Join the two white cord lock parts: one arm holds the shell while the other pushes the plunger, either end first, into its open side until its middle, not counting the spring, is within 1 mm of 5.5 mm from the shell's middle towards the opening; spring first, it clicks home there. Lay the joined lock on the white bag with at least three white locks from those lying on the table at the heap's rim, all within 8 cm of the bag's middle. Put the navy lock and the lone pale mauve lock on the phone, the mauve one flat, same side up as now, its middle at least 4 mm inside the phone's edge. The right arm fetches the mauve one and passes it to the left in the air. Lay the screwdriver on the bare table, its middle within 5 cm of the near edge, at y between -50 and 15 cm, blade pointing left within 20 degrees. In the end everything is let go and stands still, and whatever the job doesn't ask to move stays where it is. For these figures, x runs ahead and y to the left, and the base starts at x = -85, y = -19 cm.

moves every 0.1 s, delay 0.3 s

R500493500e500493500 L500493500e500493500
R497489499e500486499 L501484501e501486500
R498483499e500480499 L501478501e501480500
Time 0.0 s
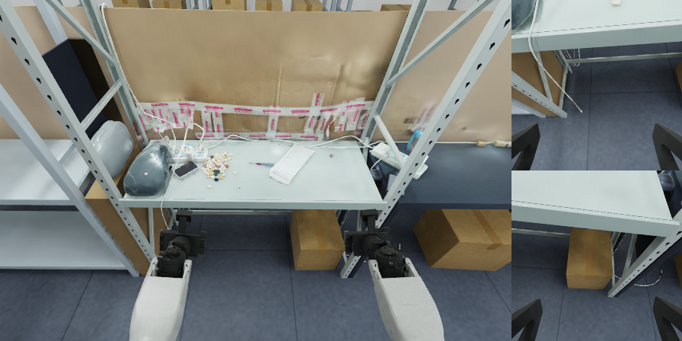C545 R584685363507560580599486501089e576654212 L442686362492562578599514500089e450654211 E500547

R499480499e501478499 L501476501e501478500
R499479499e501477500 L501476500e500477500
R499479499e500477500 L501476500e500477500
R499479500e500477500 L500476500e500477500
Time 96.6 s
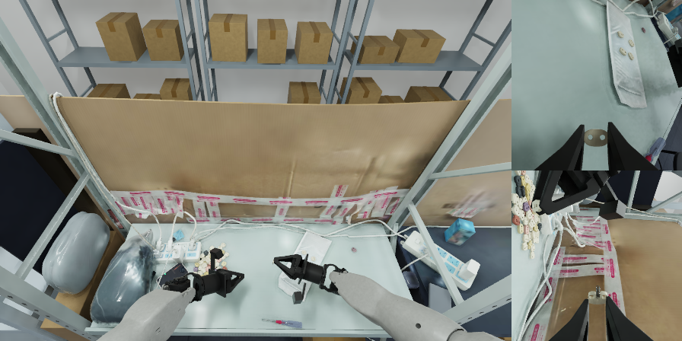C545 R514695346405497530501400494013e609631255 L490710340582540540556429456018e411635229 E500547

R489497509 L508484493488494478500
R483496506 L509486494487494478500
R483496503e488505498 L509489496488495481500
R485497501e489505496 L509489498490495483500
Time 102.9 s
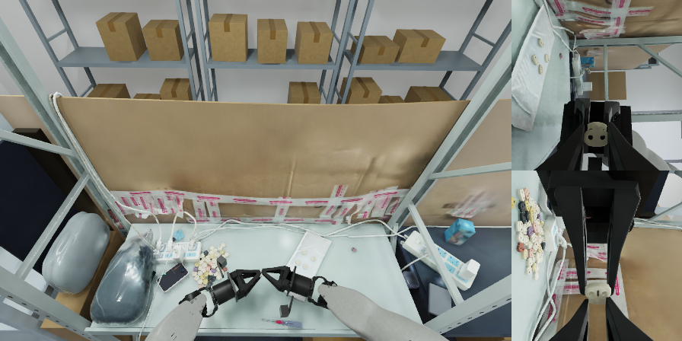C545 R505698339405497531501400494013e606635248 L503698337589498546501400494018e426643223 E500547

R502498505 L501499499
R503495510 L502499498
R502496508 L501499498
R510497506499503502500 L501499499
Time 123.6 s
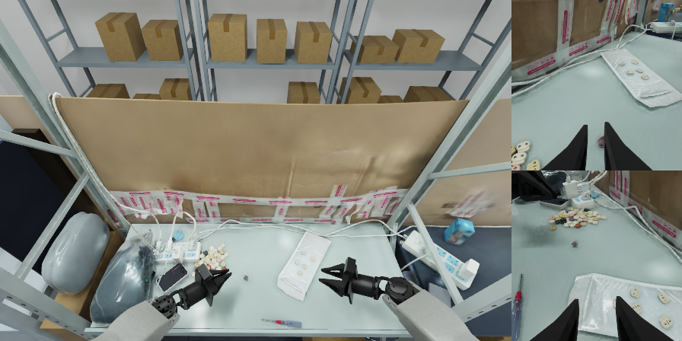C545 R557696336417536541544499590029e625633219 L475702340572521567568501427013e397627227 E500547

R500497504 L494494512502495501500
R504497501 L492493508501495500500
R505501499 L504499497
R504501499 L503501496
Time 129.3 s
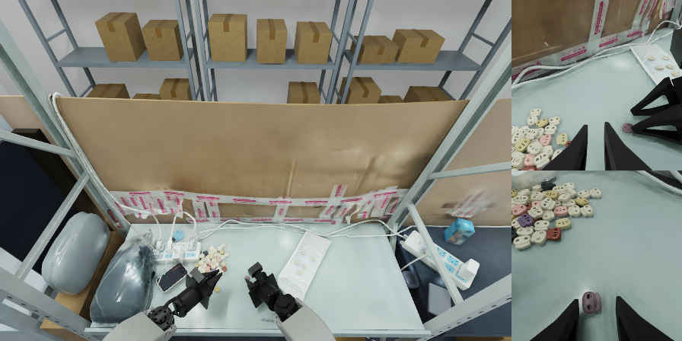C545 R494727345447553566578500563029e569648224 L471703340565522573574502433013e396627222 E500547

R498504500
R498502500
R499501499
R499500498
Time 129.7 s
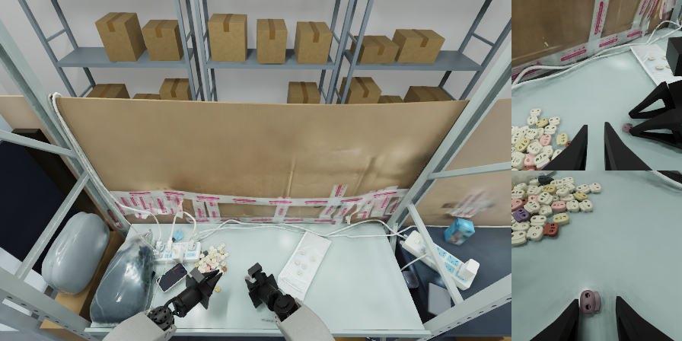C545 R494729346447553566578500563029e568648226 L471703340565522573574502433013e396627222 E500547

R499500498
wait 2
R499500498
R499498498
R498495498
R498496499
R499498500
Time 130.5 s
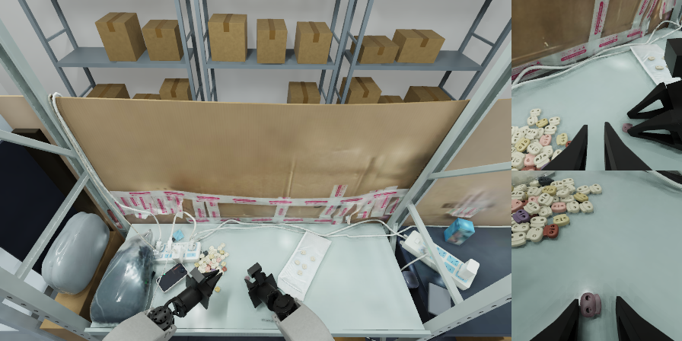C545 R493729346447553566577500563029e568648226 L471703340565522573574502433013e396627222 E500547

R501501500
R500502500
R500502501
R500501501
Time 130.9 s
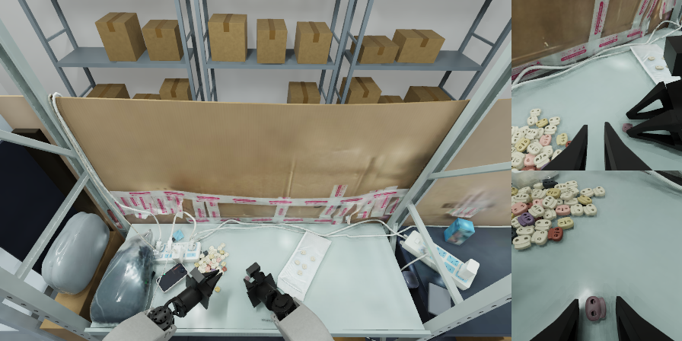C545 R492729346446553565577500564029e568648226 L471703340565522573574502433013e396627222 E500547

hold
hold
hold
hold
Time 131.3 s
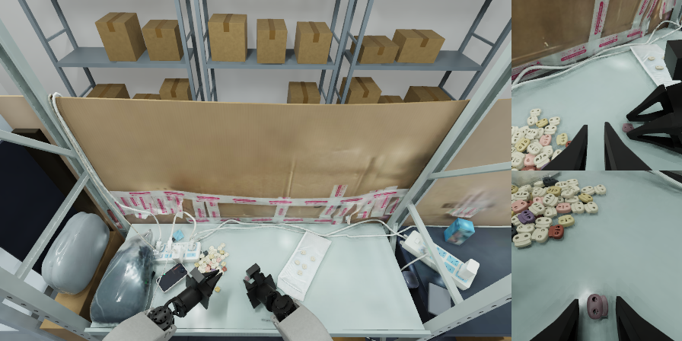C545 R492729345446553566577500564029e567648226 L471703340565522573574502433013e396627222 E500547

R501501500500500500481
R501501500500500500481
R503501501500501500489
R504501501500501499495
R504501500499501499495
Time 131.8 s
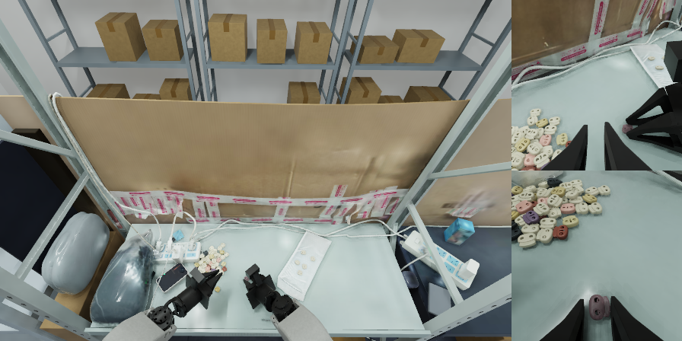C545 R491729345445552565576500565016e567648226 L471703340565522573574502433013e396627222 E500547

R504501501499501499495
R504501501500501499505 L505497498500506499500
R503501501 L511495497501512498500
R504494500501499500500 L517492497502518498500
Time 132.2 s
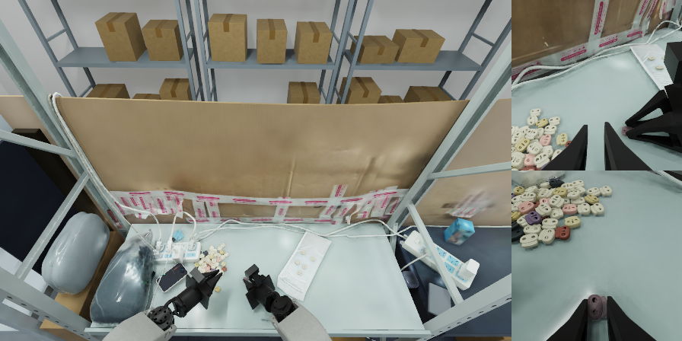C545 R491729345445552565576501565016e567648226 L471703340565522573574502433013e396627223 E500547

R504487500501497501500 L517488502503521498500
R506479499503490504500 L519484506503523497509
R511474498506485506500 L520484505503524496509
R522473498508482507500 L523486504502523496510
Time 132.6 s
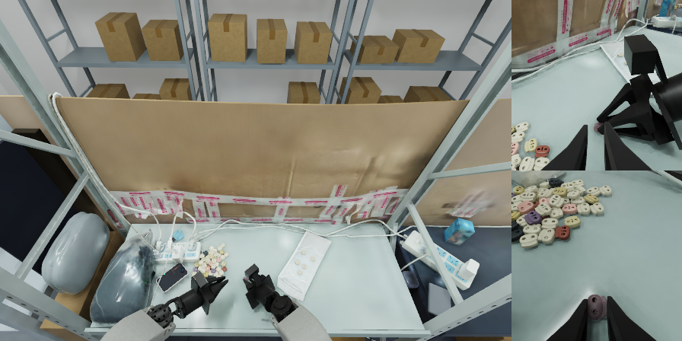C545 R490728345444552564576501566016e569648226 L477703334582521554555500416013e397626227 E500547

R526471497508480508500 L525488502502523497506
R528468498508478509500 L522489503501520497508
R528465499508478510500 L519489505501517497506
R527466499507478510500 L515492506501513497505
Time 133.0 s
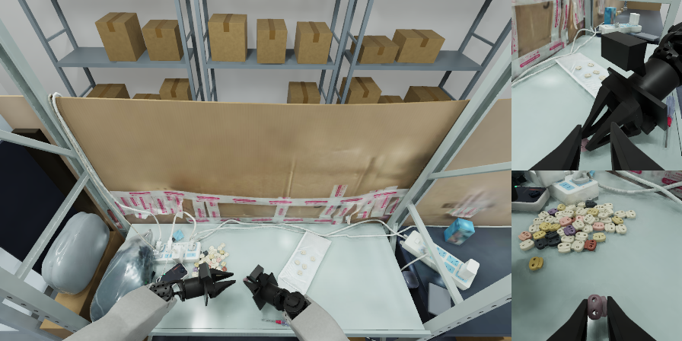C545 R493720339424541549555502583016e580647228 L485699333596516523523499403025e401627238 E500547

R525468498505479510500 L514495504501511498500
R521472498504481509500 L514497503501506499500
R518474498503483509500 L515498503
R509477498502486508500 L512498501
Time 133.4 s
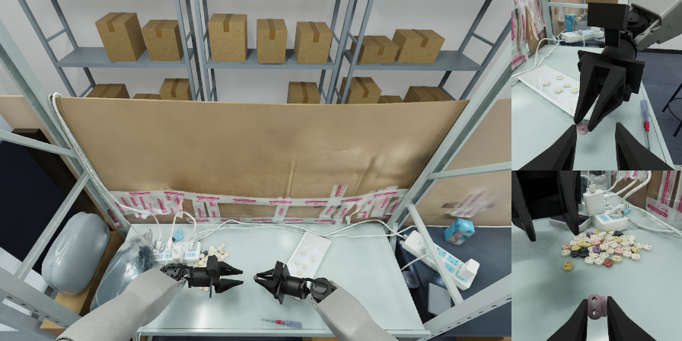C545 R502707337406525524526502597016e591644235 L491697334599513502502498400031e408628247 E500547

R503479499502489507500 L509499500
R493487500502492505500 L507499500e507503499
R486494502501495503500 L506499501e507503499
R487496502 L507498501
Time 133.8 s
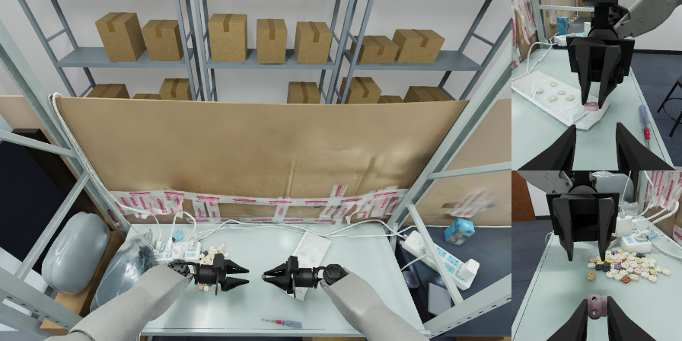C545 R506699335401515504504501600016e593642242 L495697334599512500500499400031e411629250 E500547

R491493500 L506501498
R498493501 L504501498
R500495501 L503501498
R501496501 L502500498
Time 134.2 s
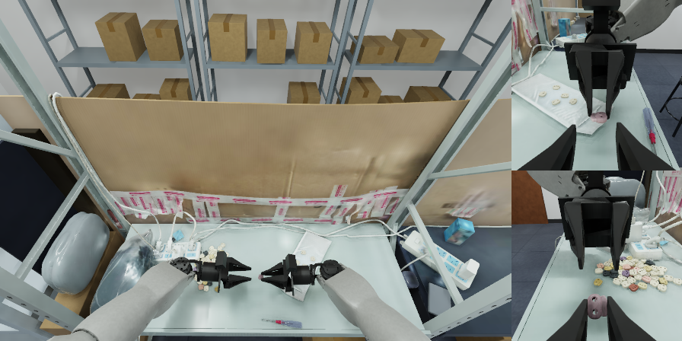C545 R503700335401513500500502600016e591642245 L496696336599512500500500400031e412629250 E500547

R500495501 L501500498
R500496501
R500497501 L500501498
R501498500
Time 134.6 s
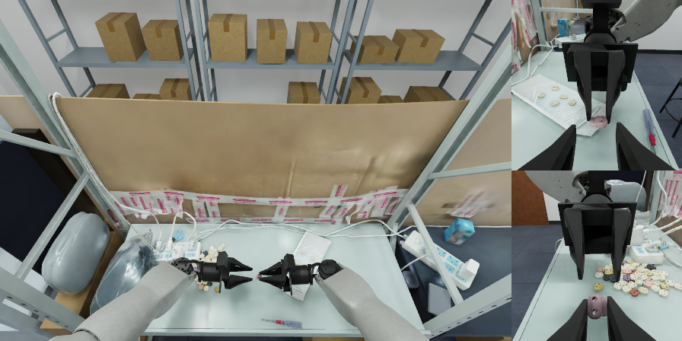C545 R503699335401512500500502600016e590642245 L497696335599512500500500400031e412629250 E500547

R501498500
hold
hold
hold
hold
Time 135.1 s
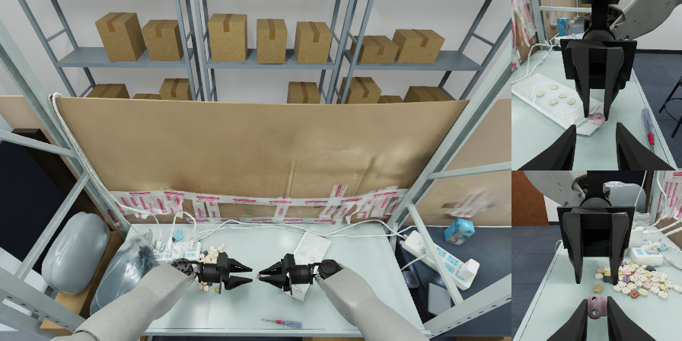C545 R503699335401512500500501600016e590642245 L497697335599512500500500400031e413630250 E500547

L503502501
L506504500
L509504500
L508502501
L507500502501501499496
L507499502
L508499501
L506497501
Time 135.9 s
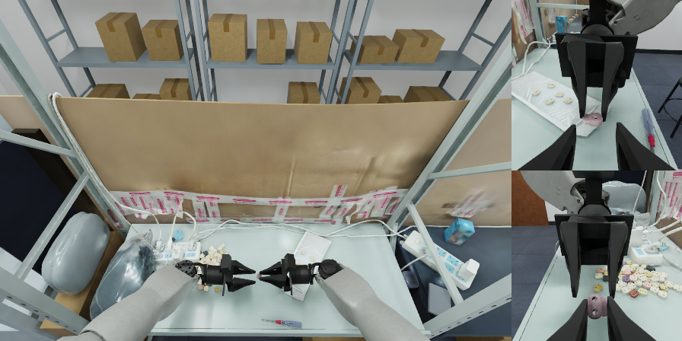C545 R503699335401512500500501600016e590642245 L500699334599512500500499400031e415631250 E500547

L502497502
L500497502
L500497502
L500497502
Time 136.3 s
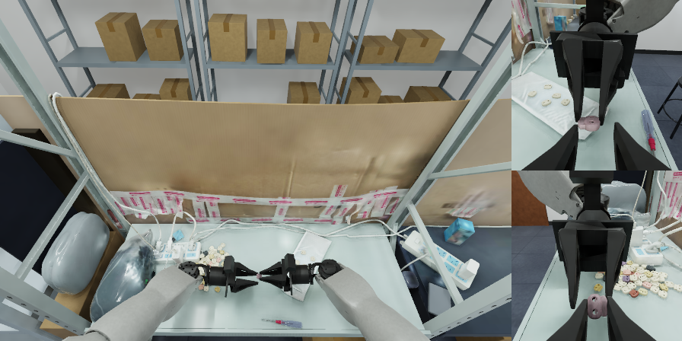C545 R503699335401512500500501600016e590642245 L502700334599512500500499400028e416631250 E500547

L500497502
L501497502
L501497502
L501498501
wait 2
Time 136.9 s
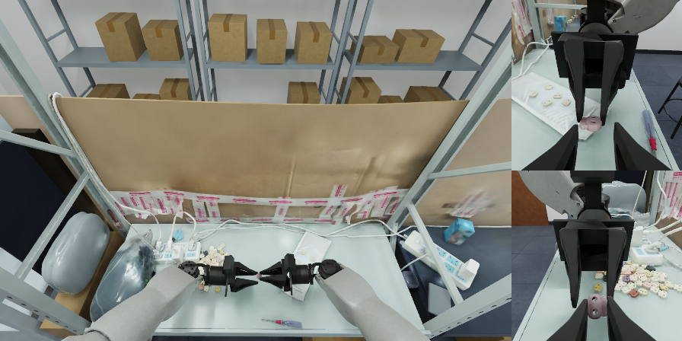C545 R503699335401512500500501600016e590642245 L502700334599512500500499400028e417631251 E500547

hold
L500498502500500500494
L500497503500500500494
L501497503500500500493
L501497502
L503499500
L504499500
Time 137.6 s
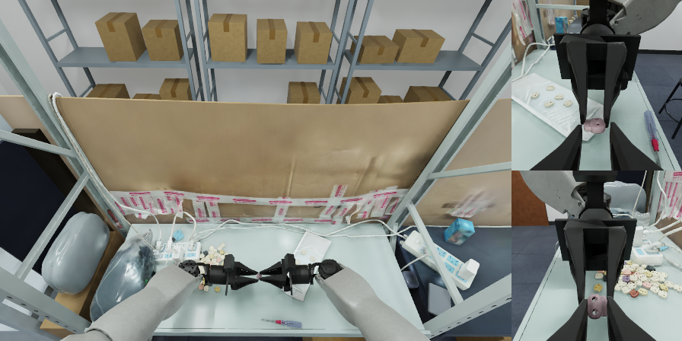C545 R503699335401512500500501600016e590642245 L502699335599512500500500400020e417631251 E500547

L504499500499500500492
L503499499499500500492
L503499500
L502499499
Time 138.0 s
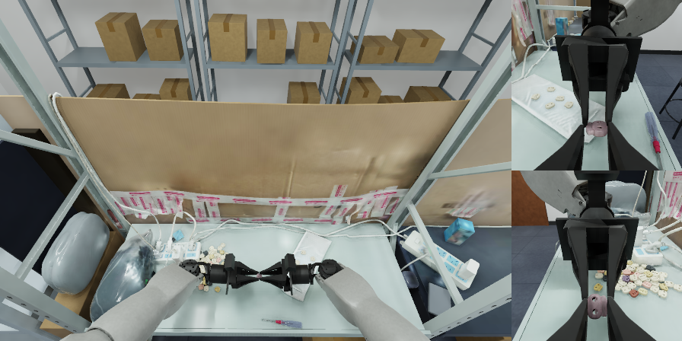C545 R503699335401512500500501600016e590642245 L502699335599511500500500400015e417631251 E500547

L502499499
L502500499500500500506
hold
hold
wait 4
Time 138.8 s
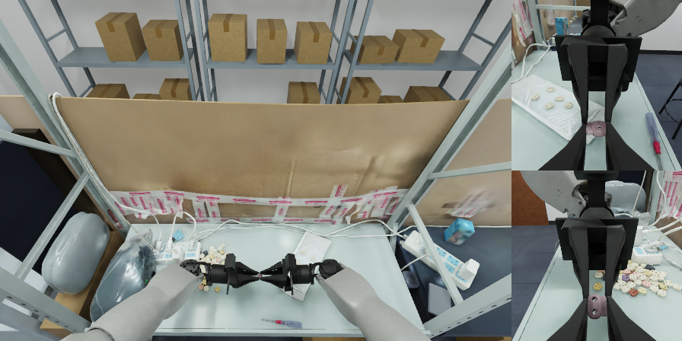C545 R503699335401512500500501600016e591642245 L503699335599511500500499400015e417631252 E500547

R500499500500500500515
R500499500500500500515
R500499500500500500511
L499498501
L498499501
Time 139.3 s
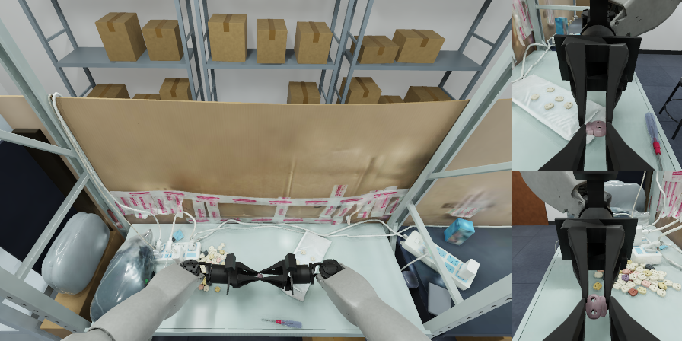C545 R503699335401512500500501600028e591642245 L503699335599511499500499400015e417631252 E500547

L498499501
L498498501
R509498500 L498499500
R519497500
R534496500500504497500 L493498500500498500500
R549498501500508494500 L485498501500496501500
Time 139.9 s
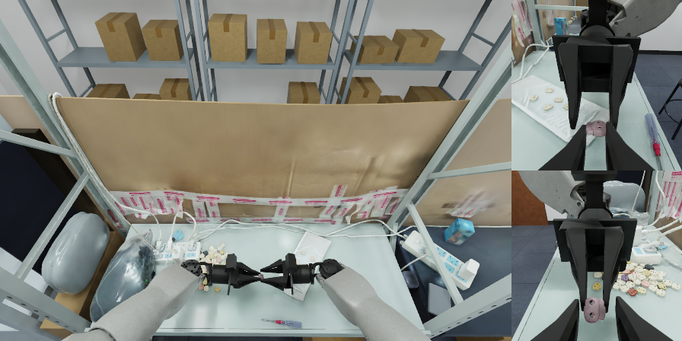C545 R503698335401512500500501600029e592641244 L504699335599511499499499400015e417631251 E500547

R560503496499512492500 L479500501499489502500
R563506493498514490500 L470504501499482503500
R562508490497514489500 L464510495498478504500
R560507490497514490500 L462513492497475504500
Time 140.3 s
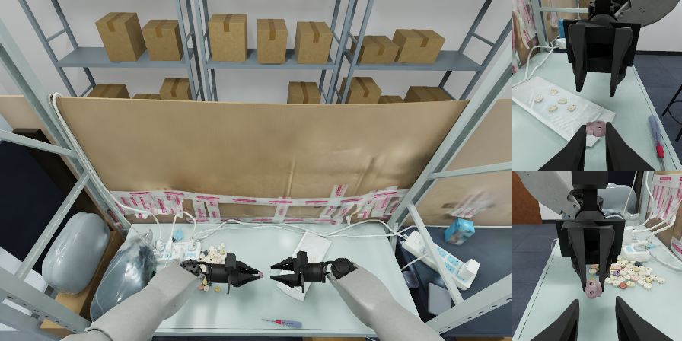C545 R517695337402515509509499600029e602640238 L501697338599511507507500400015e414631248 E500547

R560505492497514490500 L463513491497474504500
R560505492497514490500 L464512491497474504500
R556505491497513491500e526487469 L465511493497475503500
R551505492496512492500e521488472 L465510494497474503500
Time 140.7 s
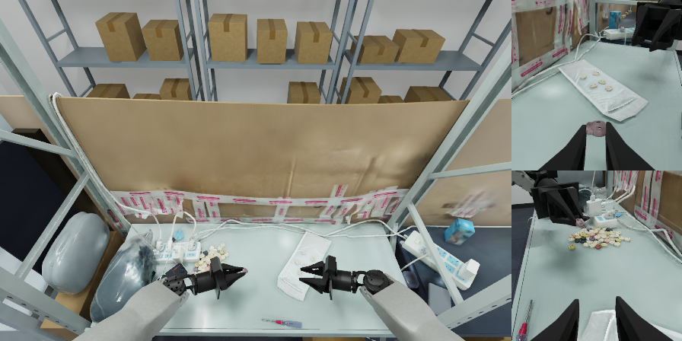C545 R541697336409528529530501595029e617636225 L487701339589517542543500410015e404629235 E500547

R540505492496510493500 L466511495496474503500
R532505492497508495500 L467511493496474502500
R519502495498504497500 L467511494496474501500e503503469
R508502496 L468510494496474501500
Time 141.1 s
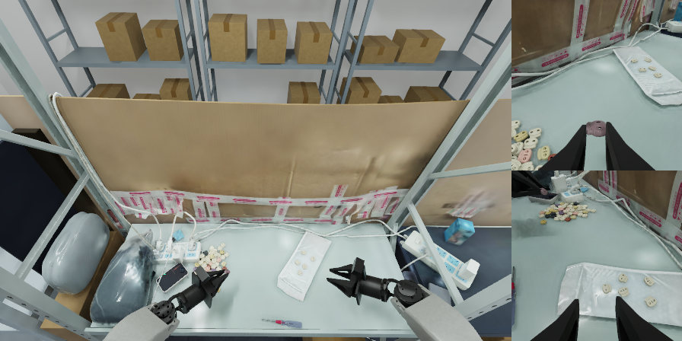C545 R561698335419539543547500588029e626632215 L472704340566522572574500432015e398628222 E500547

R502500499 L468511495495473501500
R500498501 L472510495495474500500
L474510495496474499500
L471510497496473500500
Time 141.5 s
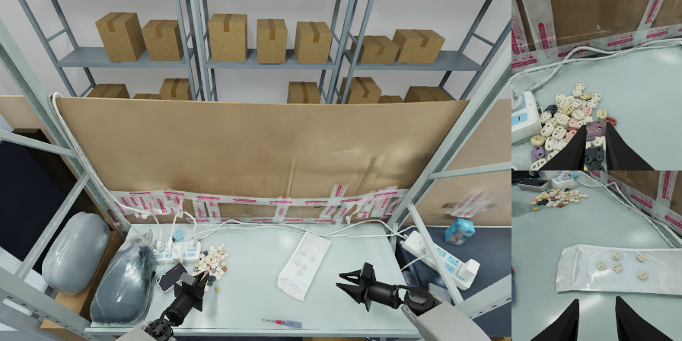C545 R565699333421542545550500587029e629630212 L455708340532527591594502466015e399630212 E500547

L470510498495473499500
L472510498496474498500
L473511499496474498500
L474513500496474499500
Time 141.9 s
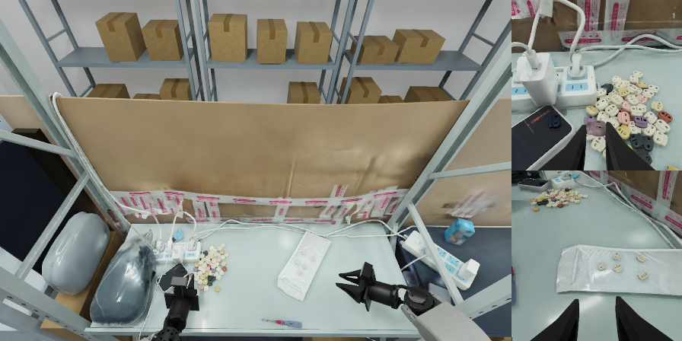C545 R565699333421542545550501587029e629630212 L441711340496532595600501504015e406634207 E500547

L478516501496477498500
L484515503497481498500
L490513506498484498500e538514508
L493510509499486499500e540514510
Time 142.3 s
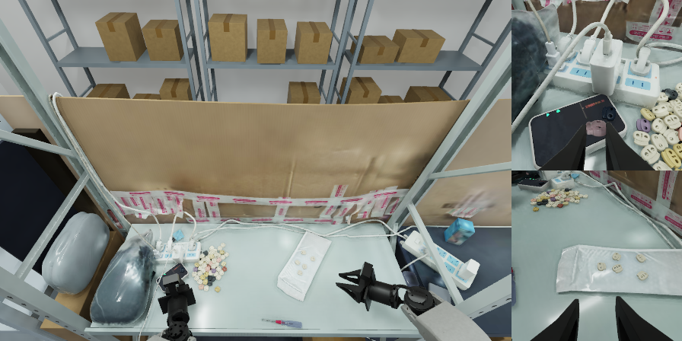C545 R565699333421542545550501587029e629630212 L429717338463537585592501539015e416639207 E500547

L500512506499491499500
L506513503499496499500
L503505502
L500500502
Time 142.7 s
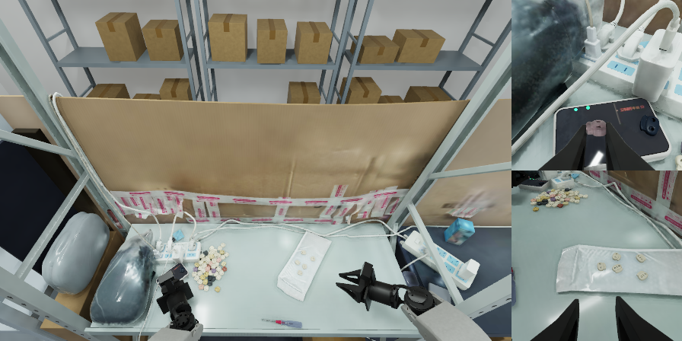C545 R565699333421542545550501587029e629630212 L424721341448539576583501556015e427644210 E500547

L499499502
L499499501e504500499
L499499501
hold
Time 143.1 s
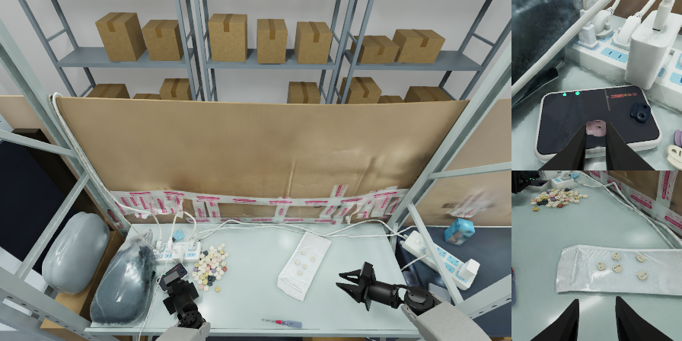C545 R565699333421542545550501587029e629630212 L427723341447539575582500557015e431645211 E500547

hold
hold
hold
hold
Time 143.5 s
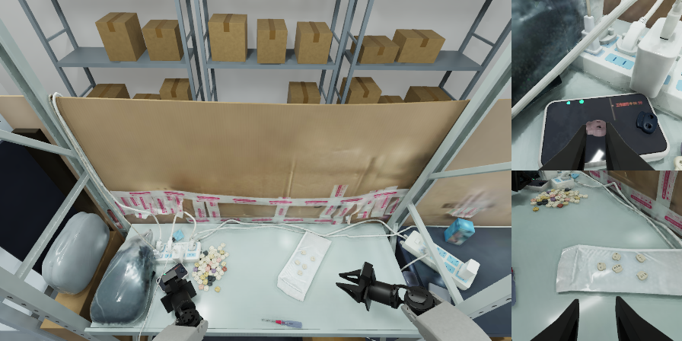C545 R565699333421542545550501587029e629630212 L425723342447539575582501557015e431645211 E500547

hold
hold
hold
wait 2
L500498501500500500514
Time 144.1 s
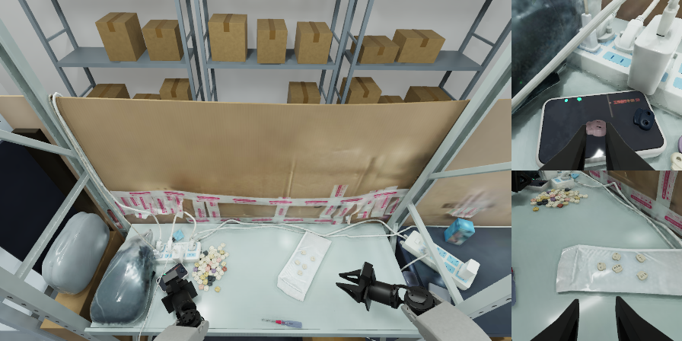C545 R565699333421542545550501587029e629630212 L426723342447539575582501557015e431645211 E500547

L500498500500500500512
L500499500500500500508
L499499500
L500498501
hold
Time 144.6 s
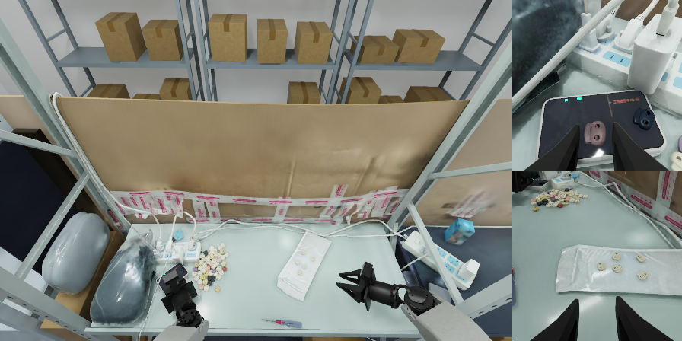C545 R565699333421542545550501587029e629630212 L426723342447539575582501557026e431645211 E500547

L502492497
L504486494
L509476486
L513471478e503498465
L514470472e508498458
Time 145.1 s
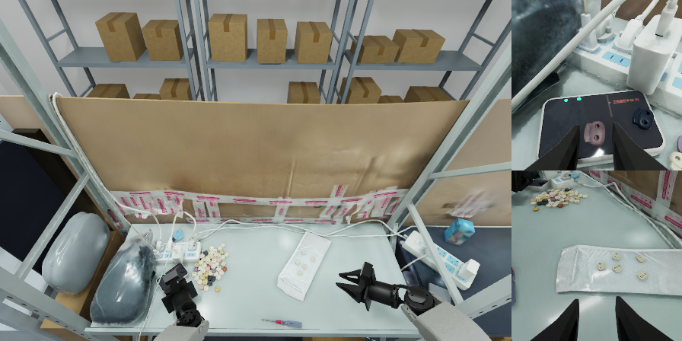C545 R565699333421542545550501587029e629630212 L427721341447539575582500557026e431645209 E500547

L516475468
L524483471
L520483477e519498468
L508489487e519500478
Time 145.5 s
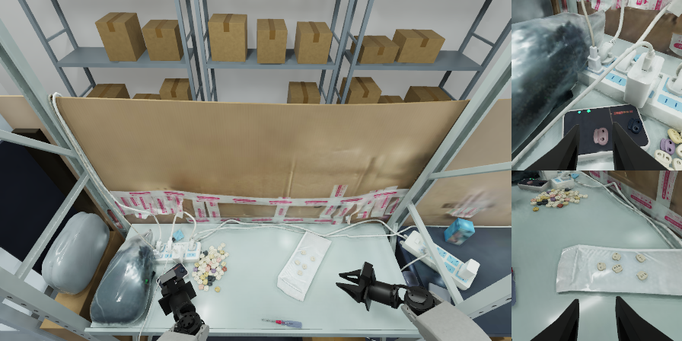C545 R565699333421542545550501587029e629630212 L430708333446538575581502558026e432644198 E500547

L504497492
L510503496
hold
L497499500
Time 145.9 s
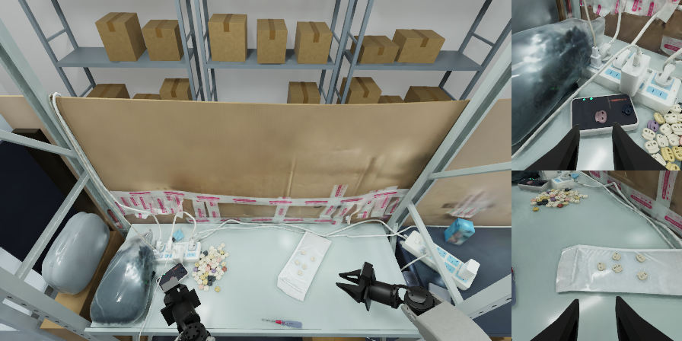C545 R565699333421542545550501587029e629630212 L436704328447539575582500557026e436644190 E500547

hold
hold
hold
hold
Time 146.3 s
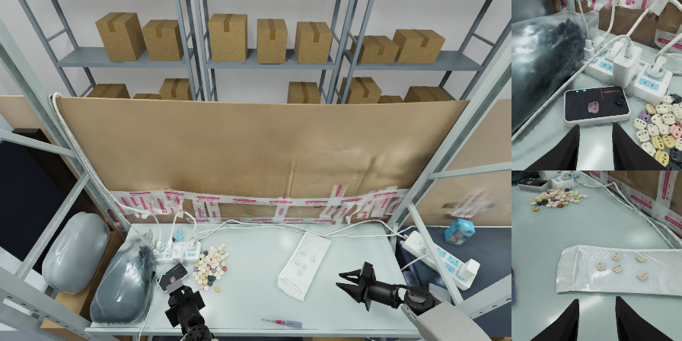C545 R565699333421542545550501587029e629630212 L437704328448539576582500557026e437644189 E500547

hold
hold
hold
hold
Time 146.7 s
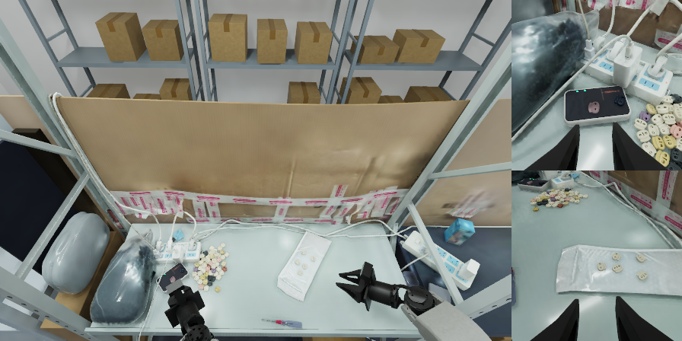C545 R565699333421542545550501587029e629630212 L437704328448539576582500557026e437644189 E500547

hold
hold
hold
hold
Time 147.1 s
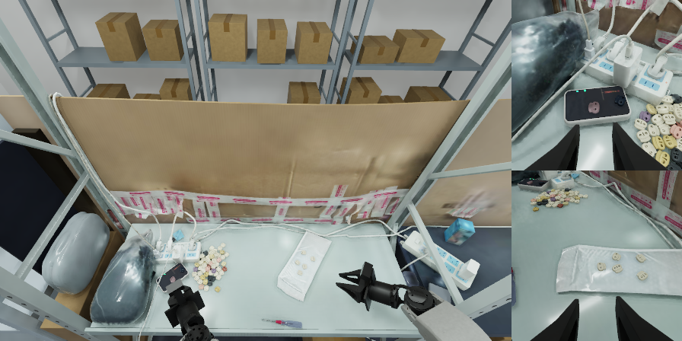C545 R565699333421542545550501587029e629630212 L437704328448539576582500557026e437644189 E500547

hold
hold
hold
hold
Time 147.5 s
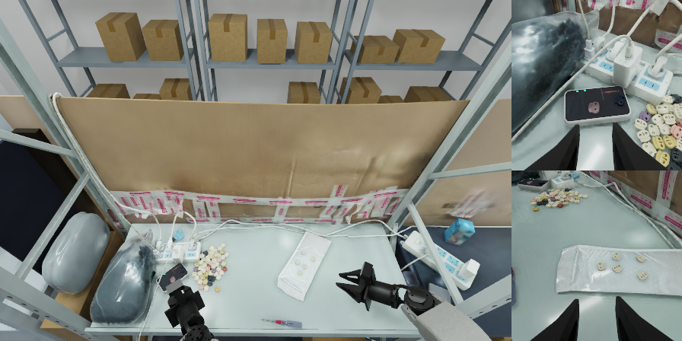C545 R565699333421542545550501587029e629630212 L437704328448539576582500557026e437644189 E500547

done
